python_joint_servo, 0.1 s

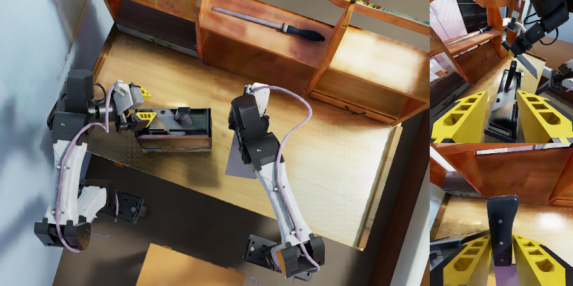R joints 38 90 87 -49 9 29, 343 -42 251, 57 24 -78, 16 -97 -18, 30. L joints 13 63 69 -60 59 44, 256 187 323, 48 -77 -41, -82 -56 9, 45. Camera 12 -63 1507, 17 5 -98, 31 -95 0
right.servo_j([0.663, 1.574, 1.519, -0.858, 0.164, 0.499])
right.gripper.move(0.030)
left.servo_j([0.218, 1.099, 1.209, -1.050, 1.034, 0.765])
left.gripper.move(0.045)

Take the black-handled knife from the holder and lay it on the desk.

right.servo_j([0.636, 1.698, 1.552, -0.895, 0.115, 0.519])
right.gripper.move(0.000)
left.servo_j([0.190, 1.125, 1.163, -0.967, 1.152, 0.826])
left.gripper.move(0.044)
